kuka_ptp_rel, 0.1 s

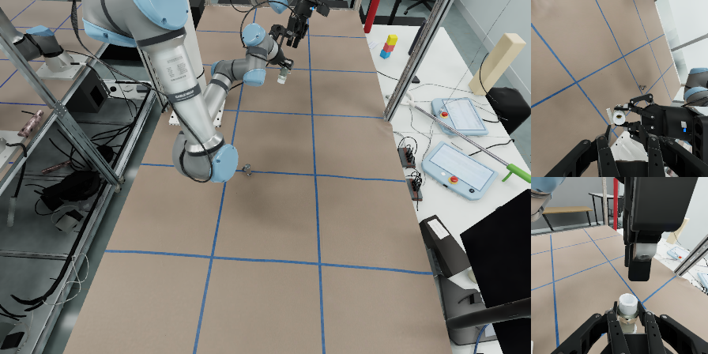R joints 29 -61 114 -61 93 19, 443 -20 290, 42 55 -72, 83 -56 5, 42. L joints -50 -142 -97 -90 -152 -35, 463 9 371, -27 -46 -84, -49 -69 53, 55. Camera 414 -1121 1004, -3 57 -82, 100 6 0

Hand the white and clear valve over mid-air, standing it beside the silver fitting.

R: GRIP(1.7)
L: PTP_REL {A1 0.00, A2 -0.04, A3 0.07, A4 -0.03, A5 0.00, A6 0.00}
